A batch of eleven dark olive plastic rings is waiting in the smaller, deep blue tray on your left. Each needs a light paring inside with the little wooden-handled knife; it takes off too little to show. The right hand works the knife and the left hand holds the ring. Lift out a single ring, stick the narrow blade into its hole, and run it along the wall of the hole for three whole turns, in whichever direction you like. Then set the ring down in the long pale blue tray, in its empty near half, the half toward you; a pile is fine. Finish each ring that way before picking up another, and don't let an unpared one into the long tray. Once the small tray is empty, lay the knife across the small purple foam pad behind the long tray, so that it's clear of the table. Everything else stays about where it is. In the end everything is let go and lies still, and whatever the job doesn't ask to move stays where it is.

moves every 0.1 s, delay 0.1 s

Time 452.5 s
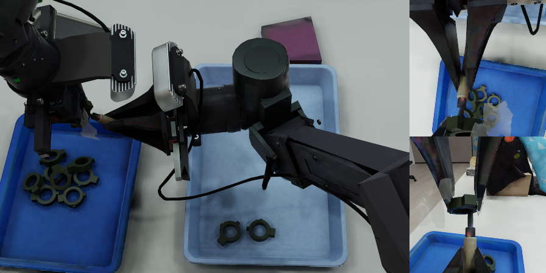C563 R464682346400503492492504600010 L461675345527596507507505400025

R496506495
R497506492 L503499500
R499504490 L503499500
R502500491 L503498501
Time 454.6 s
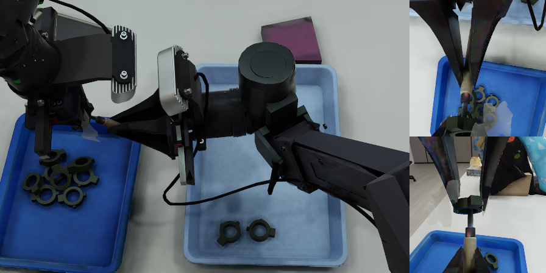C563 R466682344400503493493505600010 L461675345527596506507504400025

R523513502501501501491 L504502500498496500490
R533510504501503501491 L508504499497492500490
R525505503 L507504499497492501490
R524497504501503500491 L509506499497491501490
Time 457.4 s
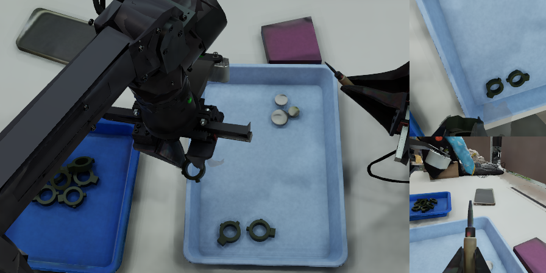C563 R536686360405502533533504594010 L493692337515598487596482478025

L517513494491479503490
L515514493491478503490
L514516494492478502490
L514517496492479502490
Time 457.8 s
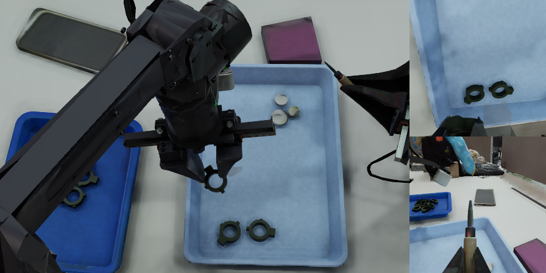C563 R536685360405502532533504594010 L499697335516597481599485506025

L513519498492479502490
L511520498492479502490
L508520498493479502490
L506521499493480502490
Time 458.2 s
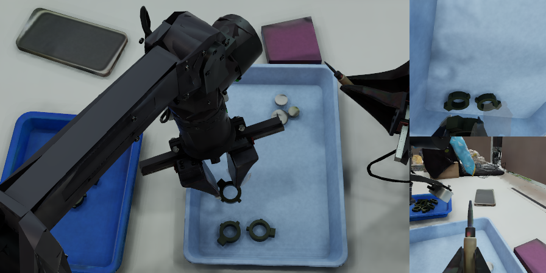C563 R536685360405502532532504594010 L502704334519595477594490533025

L505513500495486501490
L504510501498493500490
L502512500499497500490
L501512500
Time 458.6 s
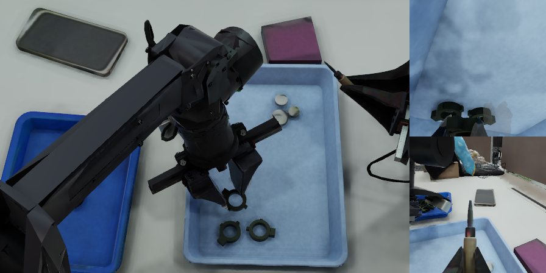C563 R536685360405502532532504594010 L503709334520595475588493547025

L501509501
L502508501500499500490
L502508501
L501509501
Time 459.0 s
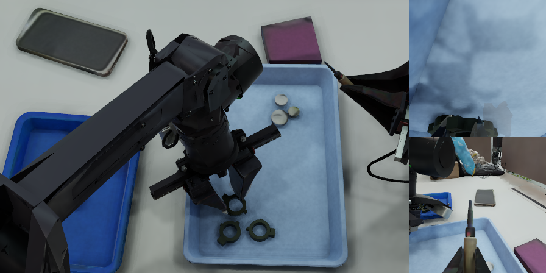C563 R536685360405502532532504594010 L503712334521595475588494548025

L500508500
L501505500
L501503500
L501503500
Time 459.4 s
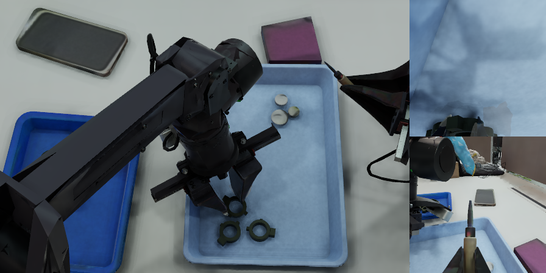C563 R536685360405502532532504594010 L504714334521595475588494548025

L501503500
L501503500
hold
hold
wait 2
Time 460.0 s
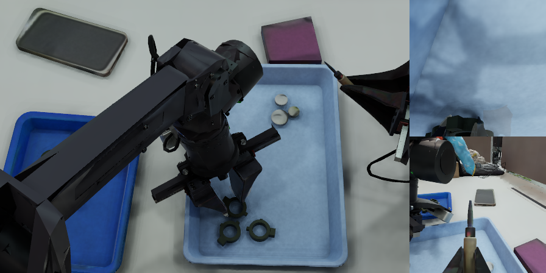C563 R536685360405502532532504594010 L504714334520595475587494548025

L500500500500499500514
L500500500500499500509
L500500500499500500506
hold
hold
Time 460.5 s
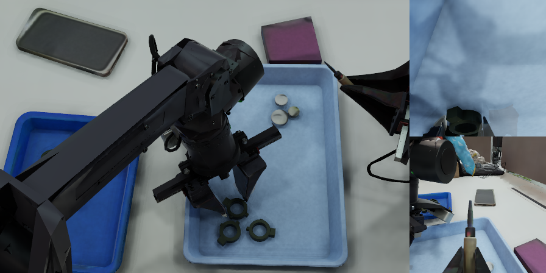C563 R536685360405502532532504594010 L504714334521595475587494549034

hold
L498487500
L496473501
L483470506503507497500
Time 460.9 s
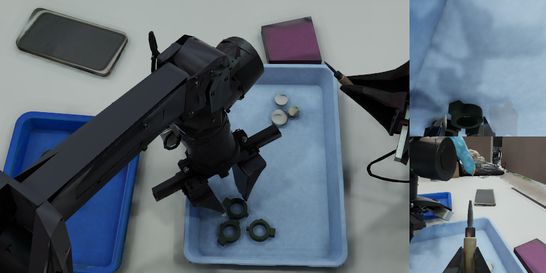C563 R536685360405502532532504594010 L504711334521594475587494549034

L470475509505515496500
L464484512507518495500
L462492514507518495500
L473497511506514496500
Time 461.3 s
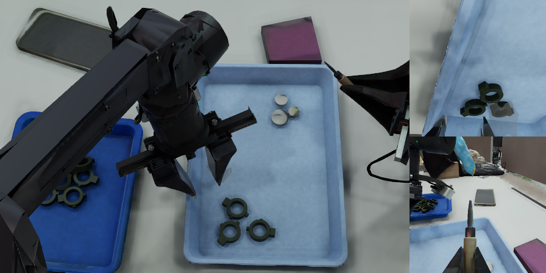C563 R536685360405502532532504594010 L493704336522594475593488534034

L474498512507514496500
L472497512508517495500
L475496512507514496500
L472497514507513496500
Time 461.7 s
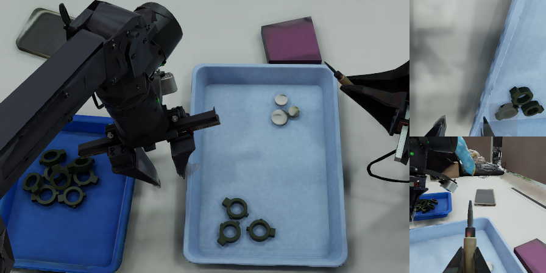C563 R536685360405502532532504594010 L483704339523595477597481517034

L468498514507515495500
L475497511506514496500
L475497511506515496500
L469497512507516495500
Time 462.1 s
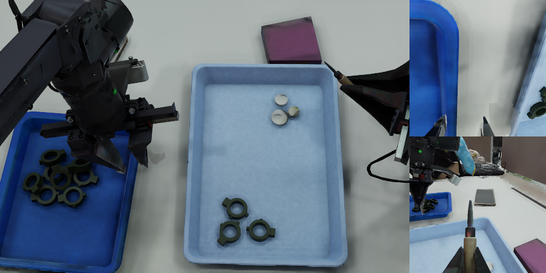C563 R536685360405502532532504594010 L471704344524595479597476500034

L475497509506514496500
L477496509506512496500
L478496509505511496500
L481496508505511496500
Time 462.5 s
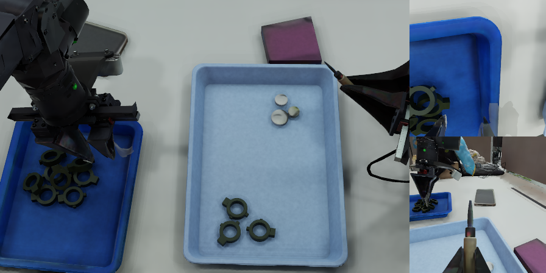C563 R536685360405502532532504594010 L461704347525595481595472484034

L485496507504510496500
L490497505503507497500
L493499504502505498500
L493500503501505498500
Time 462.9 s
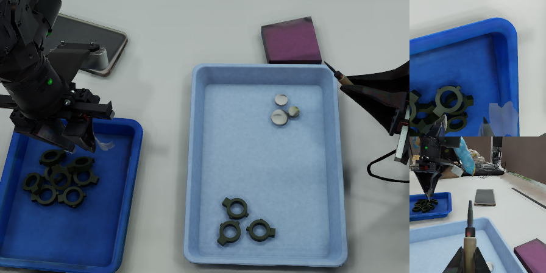C563 R536685360405502532532504594010 L455703349526595482591470473034

L493500503501505498500
L494499502501504498500
L493499503501504499500
L494499503502504498500
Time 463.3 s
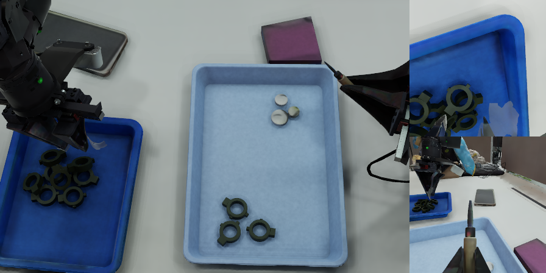C563 R536685360405502532532504594010 L453703350527595482589469468034

L495500502501503499500
L497500502
hold
hold
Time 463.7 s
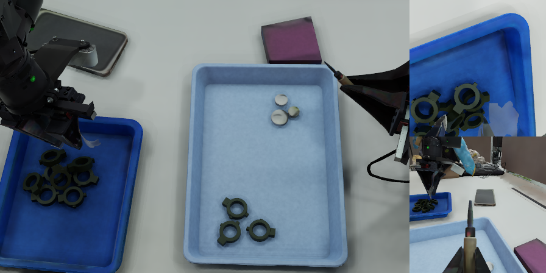C563 R536685360405502532532504594010 L451703350527595482588468466034

hold
L501503500
L501506500
L501506500
L502506501
L502507500501499499500
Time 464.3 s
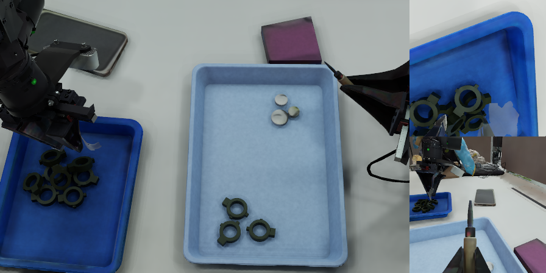C563 R536685360405502532532504594010 L451705350527595482588468465034

L502506501
L503504501
L504503502502499500500
L503502501
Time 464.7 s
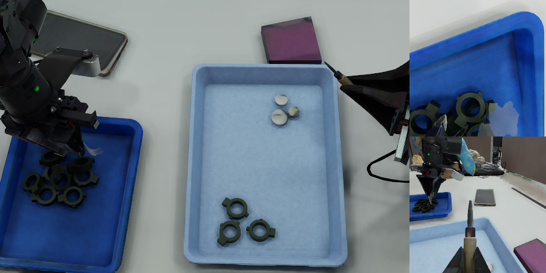C563 R536685360405502532532504594010 L451708350527594482588468466034

L502502501
L502503501
L502502501
L502502501
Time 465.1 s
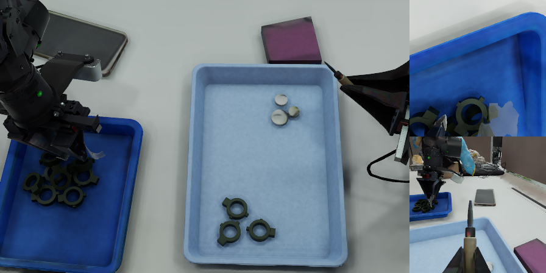C563 R536685360405502532532504594010 L452710349527595482589468466034

L502504501
L502503501
L503503501
L503504500
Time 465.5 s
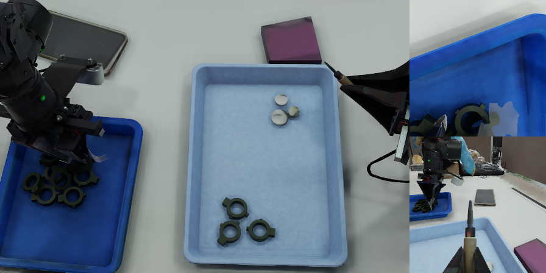C563 R536685360405502532532504594010 L452712349527595482589468466034

L502503501
hold
L501498502
hold
